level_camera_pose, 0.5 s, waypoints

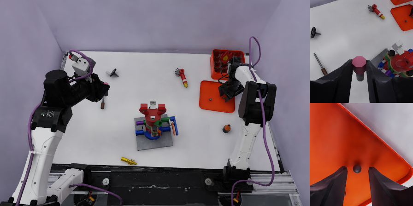R 378 945 599, 21 97 13, 51 1 -86, 32. L -182 629 449, 54 31 78, 84 -16 -51, 20. Camera 965, 0 86 51, 100 0 0
R594736400521597513551501414032 L454657362554531578584484449020

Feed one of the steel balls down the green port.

R594736400522597513551500414000 L454657362554532578584485448000
